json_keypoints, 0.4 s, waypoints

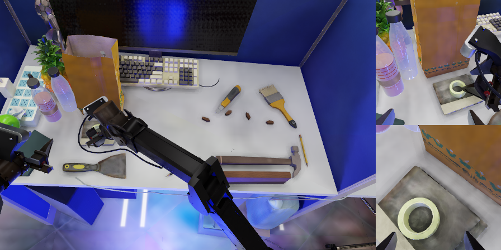R 451 166 62, 50 45 -74, 65 -76 -3, 58. L 335 299 201, 88 -33 -34, -35 -94 0, 62. Camera 0 -5 846, 50 -12 -86, -7 -99 10
{"right": {"points": [391.3, 111.7, 150.2, 425.9, 195.8, 62.7, 476.3, 136.5, 60.3]}, "left": {"points": [229.7, 338.5, 242.2, 321.0, 260.8, 201.1, 349.5, 337.2, 200.8]}}

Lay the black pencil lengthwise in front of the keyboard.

{"right": {"points": [349.6, 79.9, 182.5, 405.4, 128.0, 82.5, 415.2, 64.5, 78.1]}, "left": {"points": [229.7, 338.2, 242.5, 321.1, 261.0, 201.2, 349.3, 337.0, 200.9]}}
